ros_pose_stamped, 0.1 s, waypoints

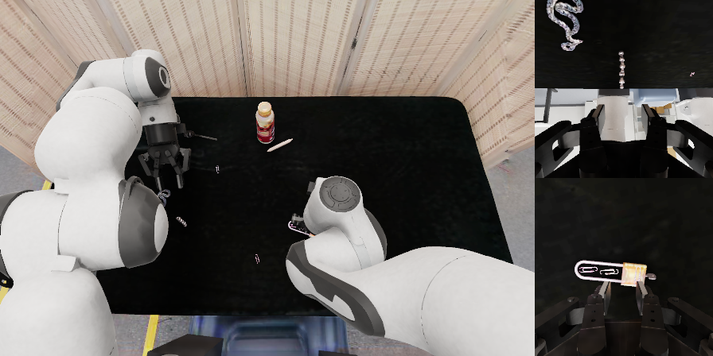R 418 -84 63, 2 1 -100, -14 -99 -1, 30. L 488 313 138, -83 -21 -52, 22 -97 4, 42. Camera 237 12 857, 38 5 -92, 11 -99 -2
right_pose: {position: {x: 0.4175, y: -0.0844, z: 0.0628}, orientation: {x: -0.997, y: 0.071, z: -0.011, w: 0.003}}
right_gripper: {position: 0.0299}
left_pose: {position: {x: 0.4883, y: 0.3126, z: 0.1381}, orientation: {x: 0.867, y: 0.087, z: -0.485, w: 0.070}}
left_gripper: {position: 0.0419}

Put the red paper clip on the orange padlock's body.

right_pose: {position: {x: 0.3839, y: -0.0353, z: 0.0726}, orientation: {x: -1.000, y: -0.002, z: 0.000, w: 0.001}}
right_gripper: {position: 0.0297}
left_pose: {position: {x: 0.4880, y: 0.3125, z: 0.1375}, orientation: {x: 0.868, y: 0.090, z: -0.483, w: 0.068}}
